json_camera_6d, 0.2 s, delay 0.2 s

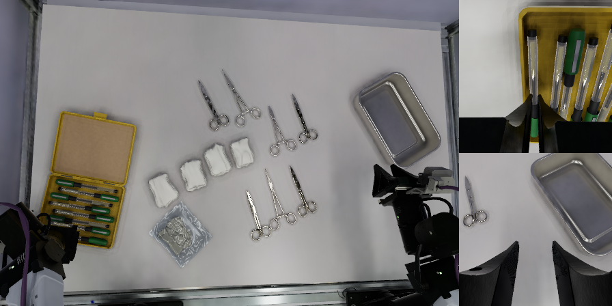R 365 36 766, -5 -90 44, 99 1 12, 37. L -368 199 766, -39 6 92, 17 -98 14, 4. Camera 850, 13 -10 -99
{"right": {"position": [0.365, 0.036, 0.766], "rotation": [0.113, -0.439, -0.891, 0.992, 0.008, 0.122], "gripper": 0.037}, "left": {"position": [-0.368, 0.199, 0.766], "rotation": [-0.905, -0.207, -0.372, 0.168, -0.976, 0.136], "gripper": 0.004}}

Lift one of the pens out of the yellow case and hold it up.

{"right": {"position": [0.365, 0.036, 0.766], "rotation": [0.114, -0.439, -0.891, 0.992, 0.008, 0.123], "gripper": 0.036}, "left": {"position": [-0.366, 0.194, 0.772], "rotation": [-0.905, -0.231, -0.357, 0.191, -0.971, 0.144], "gripper": 0.004}}
